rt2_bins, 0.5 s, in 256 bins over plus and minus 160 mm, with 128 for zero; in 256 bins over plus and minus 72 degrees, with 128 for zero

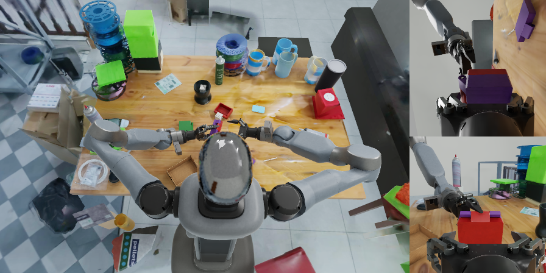R 441 -45 157, 26 93 -27, 96 -27 0, 103. L 447 -10 142, 25 -97 -3, 2 4 -100, 83. Camera -190 39 1229, 48 2 -88, 2 -100 -1

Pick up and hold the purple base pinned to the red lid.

0 128 127 128 128 128 128 1 129 127 130 126 130 129 150
